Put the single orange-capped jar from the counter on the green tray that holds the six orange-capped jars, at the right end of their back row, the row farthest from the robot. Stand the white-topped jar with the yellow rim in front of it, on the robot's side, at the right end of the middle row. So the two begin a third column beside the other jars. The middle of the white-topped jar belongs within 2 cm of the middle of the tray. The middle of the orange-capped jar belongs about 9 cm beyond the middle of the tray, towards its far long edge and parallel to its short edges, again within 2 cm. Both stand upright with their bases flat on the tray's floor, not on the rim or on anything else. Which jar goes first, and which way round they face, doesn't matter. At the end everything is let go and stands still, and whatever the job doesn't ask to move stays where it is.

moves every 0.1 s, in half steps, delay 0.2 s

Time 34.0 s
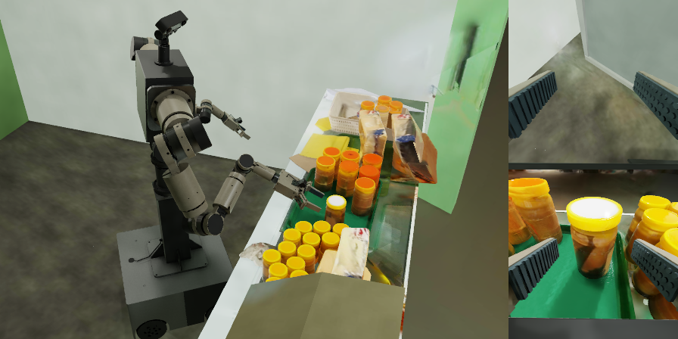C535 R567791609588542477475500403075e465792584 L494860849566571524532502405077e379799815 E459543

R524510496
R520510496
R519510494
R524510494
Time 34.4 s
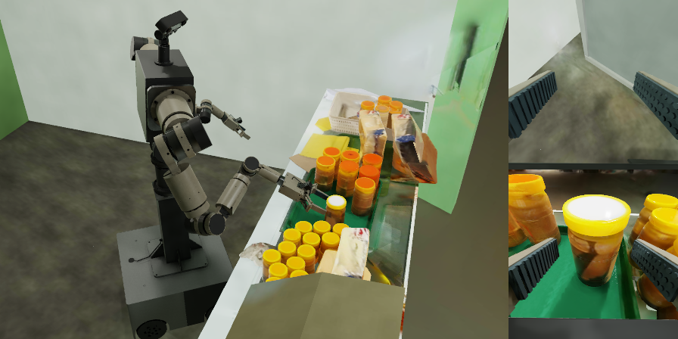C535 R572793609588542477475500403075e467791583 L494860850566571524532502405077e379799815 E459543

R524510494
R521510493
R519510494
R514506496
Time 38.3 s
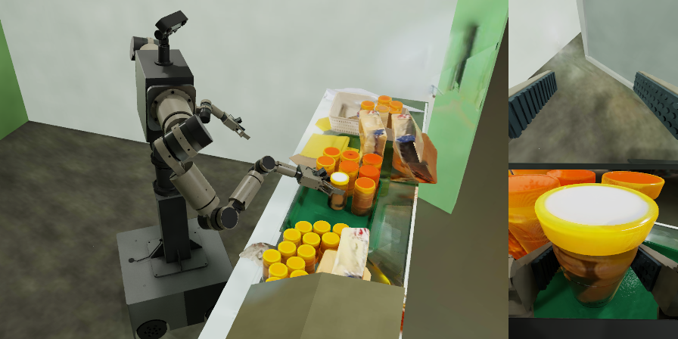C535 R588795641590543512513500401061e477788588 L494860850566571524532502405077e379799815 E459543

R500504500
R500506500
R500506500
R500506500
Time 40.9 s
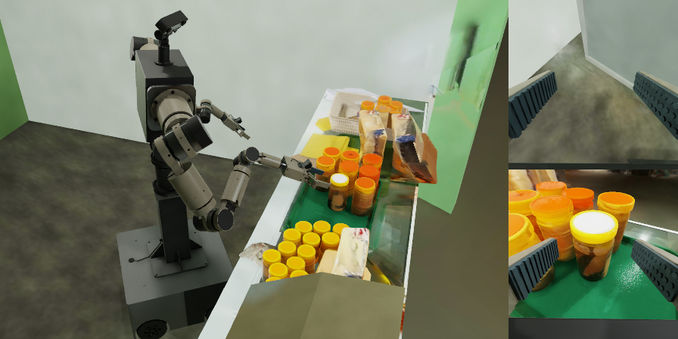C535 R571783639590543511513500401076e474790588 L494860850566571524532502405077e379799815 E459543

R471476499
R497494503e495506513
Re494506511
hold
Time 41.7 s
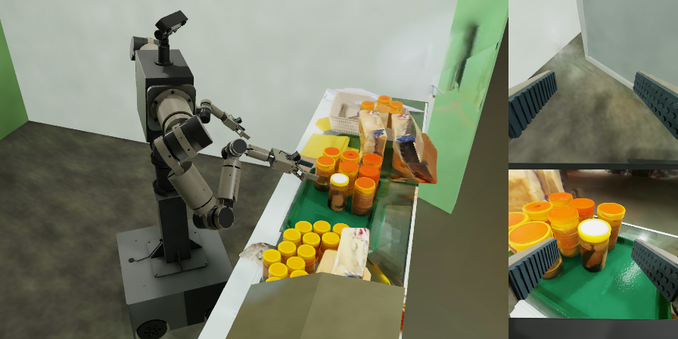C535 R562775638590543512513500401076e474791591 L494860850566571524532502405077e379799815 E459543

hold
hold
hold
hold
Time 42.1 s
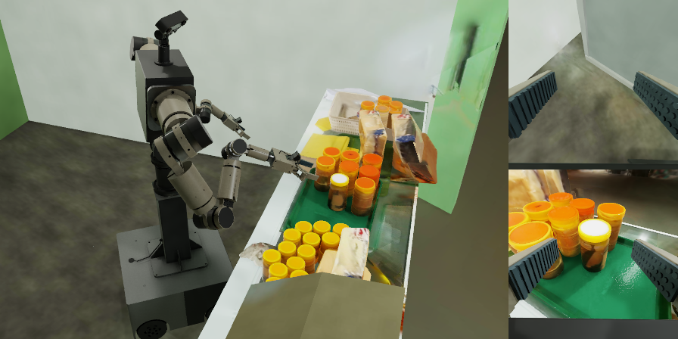C535 R562775638590543512513500401076e474791591 L494860850566571524532502405077e379799815 E459543

hold
hold
hold
hold
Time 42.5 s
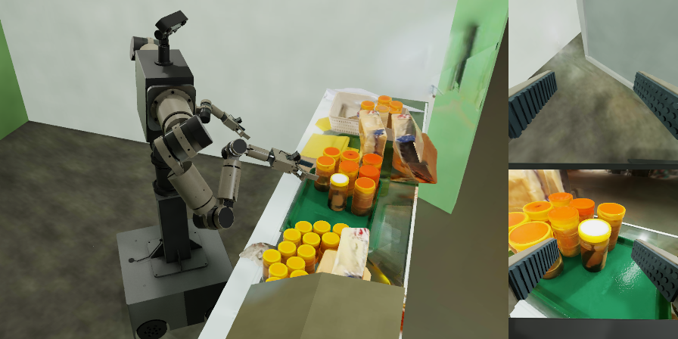C535 R562775638590542512513500401076e474791591 L494860850566571524532502405077e379799815 E459543

hold
hold
hold
hold
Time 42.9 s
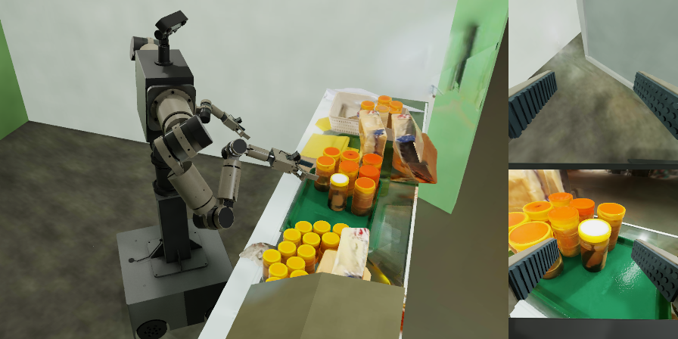C535 R562775638590542512513500401076e474791591 L494860850566571524532502405077e379799815 E459543

done
